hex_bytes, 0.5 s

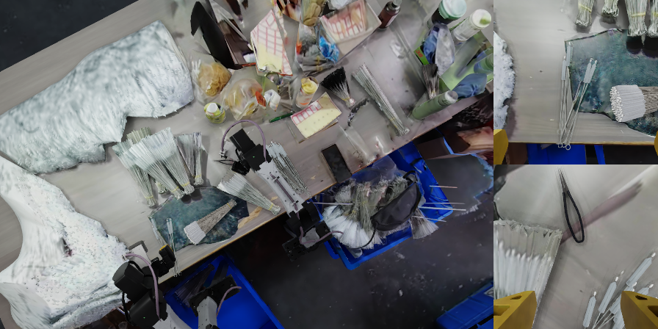R -27 1199 147, -27 96 4, 37 7 93, 55. L -321 1044 -196, -23 89 39, 87 1 50, 94. Camera 1341, 0 99 11, 100 0 0

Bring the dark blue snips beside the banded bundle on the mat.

9DA85DA9190676B63883F800800800800800800000
